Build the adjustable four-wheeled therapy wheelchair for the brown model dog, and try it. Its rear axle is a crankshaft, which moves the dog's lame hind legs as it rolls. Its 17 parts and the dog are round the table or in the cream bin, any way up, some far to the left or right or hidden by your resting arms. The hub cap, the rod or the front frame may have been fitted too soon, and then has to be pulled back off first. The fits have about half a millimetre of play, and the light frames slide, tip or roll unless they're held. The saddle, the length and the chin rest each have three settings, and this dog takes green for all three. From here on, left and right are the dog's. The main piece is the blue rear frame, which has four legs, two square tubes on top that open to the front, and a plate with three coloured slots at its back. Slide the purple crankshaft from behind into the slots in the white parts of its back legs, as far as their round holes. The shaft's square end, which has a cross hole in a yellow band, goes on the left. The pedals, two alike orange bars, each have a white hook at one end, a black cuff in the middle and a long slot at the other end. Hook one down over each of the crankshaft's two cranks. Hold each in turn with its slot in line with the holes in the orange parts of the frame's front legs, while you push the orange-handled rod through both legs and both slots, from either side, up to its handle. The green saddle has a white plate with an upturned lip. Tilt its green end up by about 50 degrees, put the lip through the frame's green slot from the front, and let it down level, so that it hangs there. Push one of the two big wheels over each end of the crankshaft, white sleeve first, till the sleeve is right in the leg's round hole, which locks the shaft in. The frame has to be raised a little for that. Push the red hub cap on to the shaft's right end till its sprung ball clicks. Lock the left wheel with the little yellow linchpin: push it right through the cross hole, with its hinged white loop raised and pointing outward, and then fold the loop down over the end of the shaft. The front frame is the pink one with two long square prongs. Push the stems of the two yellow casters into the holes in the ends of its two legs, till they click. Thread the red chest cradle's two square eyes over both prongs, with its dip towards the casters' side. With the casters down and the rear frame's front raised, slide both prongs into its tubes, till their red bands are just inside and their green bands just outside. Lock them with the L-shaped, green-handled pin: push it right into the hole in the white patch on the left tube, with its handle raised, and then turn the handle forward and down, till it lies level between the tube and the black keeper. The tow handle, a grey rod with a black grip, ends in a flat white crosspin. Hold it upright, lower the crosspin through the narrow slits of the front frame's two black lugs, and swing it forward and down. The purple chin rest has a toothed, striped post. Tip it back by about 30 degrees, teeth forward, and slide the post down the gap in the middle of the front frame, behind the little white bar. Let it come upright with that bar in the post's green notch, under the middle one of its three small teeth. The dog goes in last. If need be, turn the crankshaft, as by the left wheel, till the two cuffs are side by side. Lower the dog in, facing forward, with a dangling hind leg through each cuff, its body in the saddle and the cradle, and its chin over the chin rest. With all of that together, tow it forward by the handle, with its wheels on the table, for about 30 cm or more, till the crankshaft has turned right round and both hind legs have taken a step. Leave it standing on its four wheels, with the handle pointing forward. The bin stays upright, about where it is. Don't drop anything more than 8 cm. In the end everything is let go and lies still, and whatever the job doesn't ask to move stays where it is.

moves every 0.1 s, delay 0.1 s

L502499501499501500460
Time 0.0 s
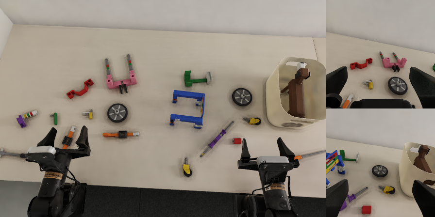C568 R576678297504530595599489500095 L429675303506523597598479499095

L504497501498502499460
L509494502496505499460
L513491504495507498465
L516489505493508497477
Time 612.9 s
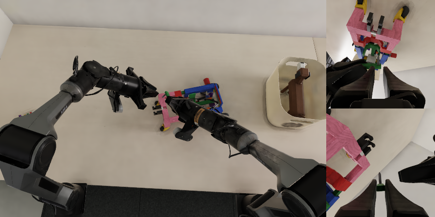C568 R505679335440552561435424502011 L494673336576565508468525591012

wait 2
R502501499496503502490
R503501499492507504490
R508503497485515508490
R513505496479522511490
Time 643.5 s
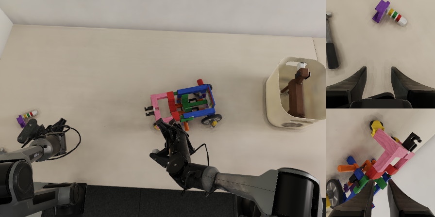C568 R512689317499563578434441546019 L393710302444579525535496593036

L470499452501473508500
L480503471501484505500
L487506484499493503500
L493506491498498502500
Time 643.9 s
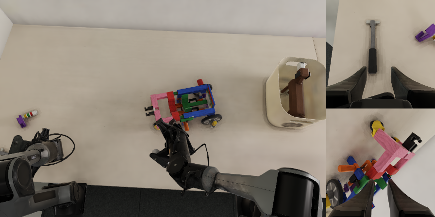C568 R512689317499563578434441546019 L385710293435575513513494599036

L496504492
L498502492
L499501491
L499502491
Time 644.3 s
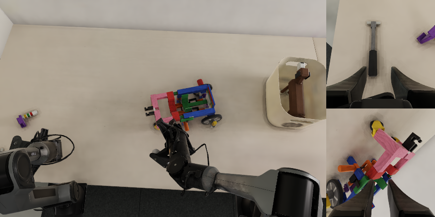C568 R512689317499563578434441546019 L385710293435575513513494599036

L499502491
L499501493
L499500496
hold
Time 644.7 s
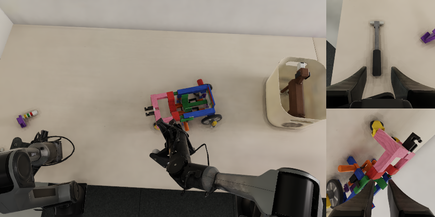C568 R512689317499563578434441546019 L384711291434574511513496599036

hold
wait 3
L498502500
L496505500500500501500
L495506501
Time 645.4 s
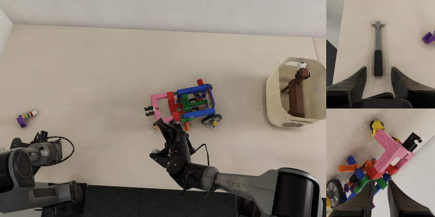C568 R512689317499563578434441546019 L384711291434574511512497599036

L495507502501499502500
L496505502
L496505501
L495505501501499502500
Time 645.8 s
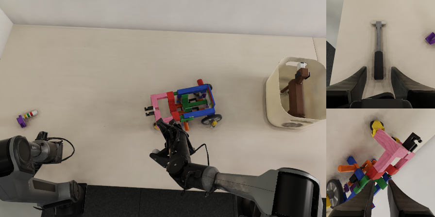C568 R512689317499563578434441546019 L382714291433573510512497599036

L496505501
L495504501
L494505501
L495504502
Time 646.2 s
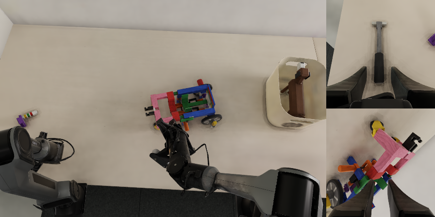C568 R512689317499563578434441546019 L381715291432572510511497599036

L495504503
L495505503
L495504503
L494504504
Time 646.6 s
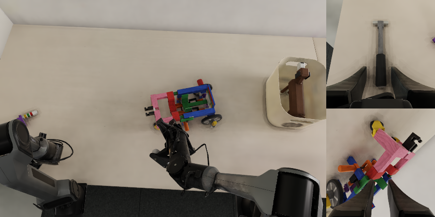C568 R512689317499563578434441546019 L379717291432572509511498599036

L493504504
L495503505
L496502506
L496501506
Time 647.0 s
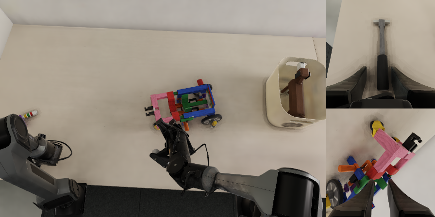C568 R512689317499563578434441546019 L378719290432573509512499599036

L496500506
L497500506
L498500506
L498500506
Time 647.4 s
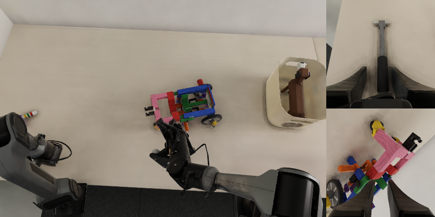C568 R512689317499563578434441546019 L378719290431572509512498599036

L498500506
L499500505
L500500503
hold
